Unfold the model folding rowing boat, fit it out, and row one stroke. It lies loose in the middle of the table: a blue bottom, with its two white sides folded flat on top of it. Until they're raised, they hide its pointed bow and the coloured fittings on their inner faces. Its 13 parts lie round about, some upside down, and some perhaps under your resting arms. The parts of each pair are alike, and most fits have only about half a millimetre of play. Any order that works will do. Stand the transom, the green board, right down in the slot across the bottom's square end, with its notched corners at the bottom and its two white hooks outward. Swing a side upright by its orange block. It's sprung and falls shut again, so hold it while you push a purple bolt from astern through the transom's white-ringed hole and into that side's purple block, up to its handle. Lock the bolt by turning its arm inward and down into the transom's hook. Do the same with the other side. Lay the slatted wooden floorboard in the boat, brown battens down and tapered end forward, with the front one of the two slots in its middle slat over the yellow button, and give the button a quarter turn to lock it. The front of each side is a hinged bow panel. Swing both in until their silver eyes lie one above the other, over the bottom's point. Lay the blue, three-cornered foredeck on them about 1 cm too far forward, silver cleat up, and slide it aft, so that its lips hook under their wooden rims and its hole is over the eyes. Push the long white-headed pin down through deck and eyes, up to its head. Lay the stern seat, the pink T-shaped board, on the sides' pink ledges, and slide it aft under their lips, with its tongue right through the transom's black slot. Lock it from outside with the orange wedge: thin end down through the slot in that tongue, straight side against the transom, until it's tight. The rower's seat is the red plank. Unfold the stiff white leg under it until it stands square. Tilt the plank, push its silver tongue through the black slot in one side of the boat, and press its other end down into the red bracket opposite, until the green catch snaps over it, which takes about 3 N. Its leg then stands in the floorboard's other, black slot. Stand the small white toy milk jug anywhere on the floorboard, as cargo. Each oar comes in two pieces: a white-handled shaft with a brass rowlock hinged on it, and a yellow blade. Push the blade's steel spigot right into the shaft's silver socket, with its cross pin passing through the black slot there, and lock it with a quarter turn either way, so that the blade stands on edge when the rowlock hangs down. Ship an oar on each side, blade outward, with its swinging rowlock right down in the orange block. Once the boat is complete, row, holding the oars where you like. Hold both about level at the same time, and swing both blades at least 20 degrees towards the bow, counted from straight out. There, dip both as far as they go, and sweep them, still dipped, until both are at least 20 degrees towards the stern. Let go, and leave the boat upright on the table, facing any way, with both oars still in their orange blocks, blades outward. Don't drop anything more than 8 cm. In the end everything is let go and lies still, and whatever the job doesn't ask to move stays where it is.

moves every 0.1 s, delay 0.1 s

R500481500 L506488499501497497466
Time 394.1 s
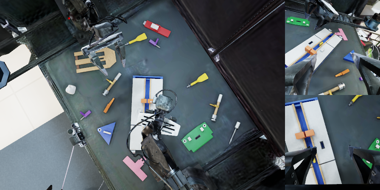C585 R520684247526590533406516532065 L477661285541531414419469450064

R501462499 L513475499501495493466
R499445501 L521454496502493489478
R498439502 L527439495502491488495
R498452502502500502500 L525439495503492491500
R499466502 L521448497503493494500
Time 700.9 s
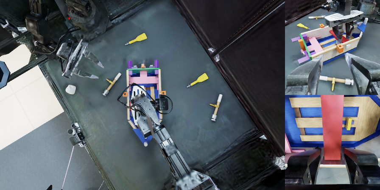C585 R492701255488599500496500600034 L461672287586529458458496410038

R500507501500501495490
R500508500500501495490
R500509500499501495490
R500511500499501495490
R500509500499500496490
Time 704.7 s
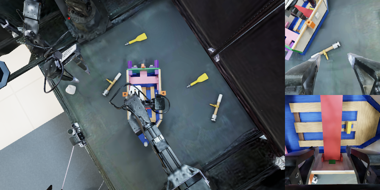C585 R493701255501600498498502600055 L442676282548573451416524452049

R498480501 L479509491513513509500
R498486501 L478510490513513509500
R499491500 L479511490513513510500
R499491500 L479512490513512510500
R499491500 L479513490513512510500
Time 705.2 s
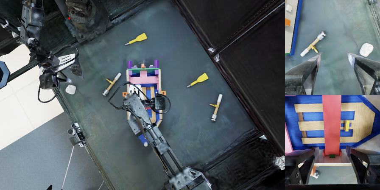C585 R493698255501600498498502600055 L432683280528589464404523482049

R499492500 L478514489514512509500
R499494500 L478516490514512509500
R499497499 L479516490514512509500
L479517489513512509500
L481516489512511509500
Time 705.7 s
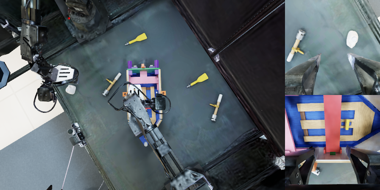C585 R493696255500600499497501600055 L425691278514597481401516507049

L486510491508507507500
L488508491506505506500
L489507492505504505500
L490507492505504505500
L492505492504503505500
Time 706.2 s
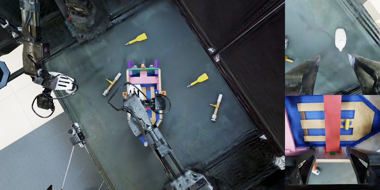C585 R492696255500600499497501600055 L419698277506600494402507520049

L493503492503503504500
L494503492502502504500
L493502492501502504500
L494502492501502503500
L495501492501501503500
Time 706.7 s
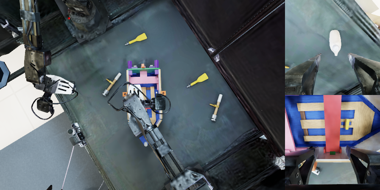C585 R492696255500600499497501600055 L417701276503600501404503527049

L496499493
L497497493
L498495493498499502500
L499495493498499502500
L499496493498499502500
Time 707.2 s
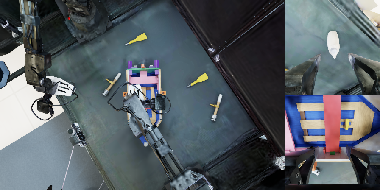C585 R493696255500600499497501600055 L417702276502600503404501528049

L498496493497499502500
L499497495
L500497496
L500497498
L500497498
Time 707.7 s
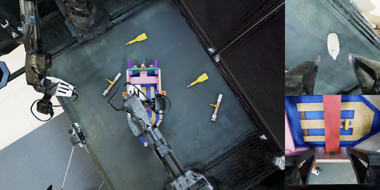C585 R493696255500600499497501600055 L416702275501600501404500527049

L499498499
hold
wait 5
L500507500
L500513500
L500517501
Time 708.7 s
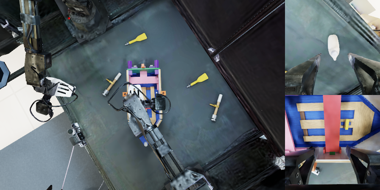C585 R493696255500600499497501600055 L416701273500600498404500527049

L501517505
L502517507504500499500
L502515506503499499500
L501516507503499499500
L501516507503500499500
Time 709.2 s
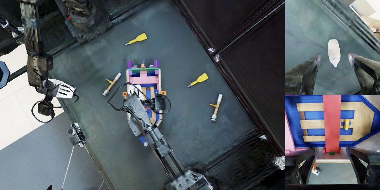C585 R493696255500600499497501600055 L416705273500600498404500527049

L501516507503500499500
L501515507503500499500
L501512507
L501510508503500499500
L501509508503500499500
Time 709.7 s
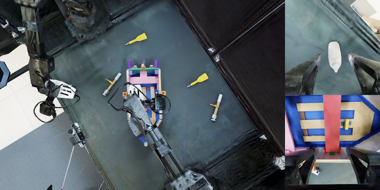C585 R493696255500600499497501600055 L416708273500600498404501527049

L501508507503500499500
L501508507503500500500
L501508508503500500500
L501506506
L501504503
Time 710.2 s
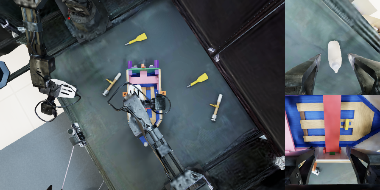C585 R493696255500600499497501600055 L416709274501600500404501527049

hold
hold
hold
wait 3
R500496487500497500500 L500500500500500500460
R499490475500494501500 L500500500500500500460
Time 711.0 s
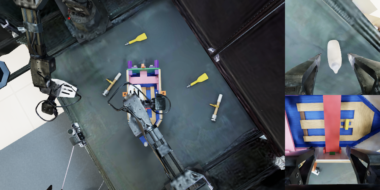C585 R493696254500600499497501600055 L416710274500600501404500527037

R497485464500492501500 L500500500500500500464
R496485459500491500500 L500500500500500500477
R496485458500491500500 L500500500500500500477
R497490470500493500500 L500500500500500500477
R499491471500493500500
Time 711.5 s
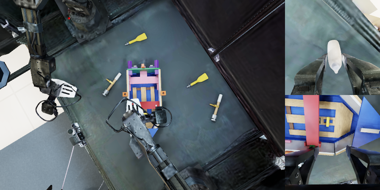C585 R492689239499600500487500599055 L416710274500600501404500527024

R500491467500493499500
R498488461500491499500
R497492470499493499500
R499492470499494499500
R500491467499494499500
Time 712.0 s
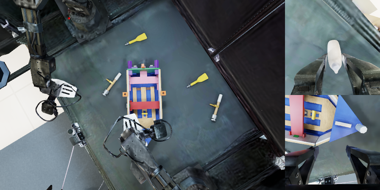C585 R492684226499600500477500597056 L416710274500600501404500527024

R499489460499492499500
R498494471499494499500
R499495475499495499500 L500493500
R500495475499495499500 L500486500
R500498481499496499500 L507474498500499500490
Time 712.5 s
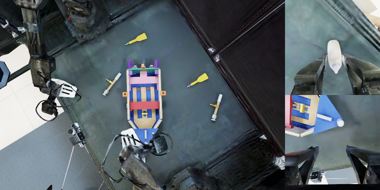C585 R491678213499600500467499594056 L417709276501600503404500527024

R499501490 L514463495
R500504497 L524462492497497500490
R500504498 L532466492497495500490
R500505498 L534470492497495500490
R500505498 L536471491497495500490
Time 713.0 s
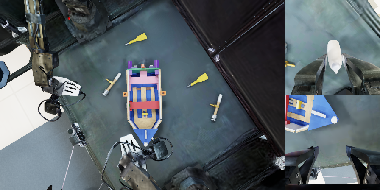C585 R491678211499600500466499594056 L428697275501600504403500523024

R500504499 L537472491497496500490
R500503500 L537472492497496500490
R500503500 L538473492497496500490
R500503499 L539474493497495500490
R500502499 L540475493497495500490
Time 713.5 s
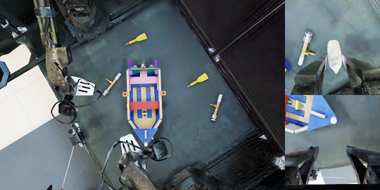C585 R491679211499600499466500594056 L445689274500600504401500517024

L541476492497495499490
L541478492497495499490
L542479492497495499490
L542483493498495499490
L543485494498495500490
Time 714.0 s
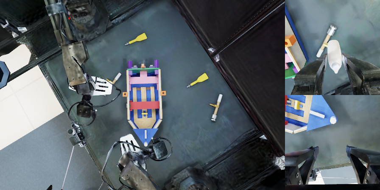C585 R491679211500600499466501594056 L462683273500600502401500510024

L544486494499495500490
L544488493498495499490
L544490493499495499490
L544491493498495499490
L544492494498495499490
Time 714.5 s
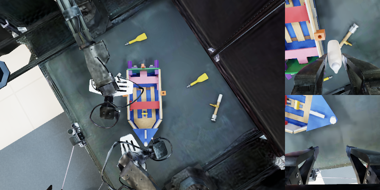C585 R491679211500600499466501594056 L479681272500600502400500504024

L545493495498495499490
L542494494498496499490
L530495495499497499490
L525497495499497499490
L521498495
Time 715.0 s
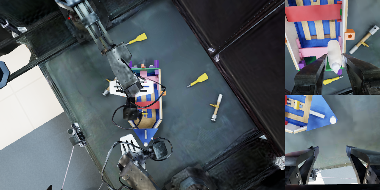C585 R491679211500600499466501594056 L494681272500600503400500498024

L521498495498498499490
L519497496498498499490
L516496496498498499490
L513495496
L510494496
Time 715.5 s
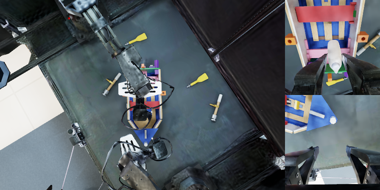C585 R491679211500600499466501594056 L500684271500600503400500496024

L508496496
L507498496497499498490
L507499496497499498490
L506500496
L504499499
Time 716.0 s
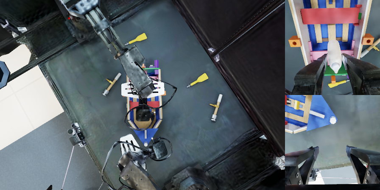C585 R491679211500600499466501594056 L502685270501600501400501496024

L502497499
L502497499
L502497499
L501497499
L501496499
L501497499
L501497499
L501496500
L501497499
L500497499
L500497499
L500497499
L500497499
L501505499
L501513499498501501490
L500526499
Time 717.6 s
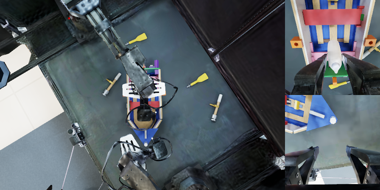C585 R491679211500600499466501594056 L503685269502600499400502496024

L499536502
L498532503
L498531504
L497530505
L497530505
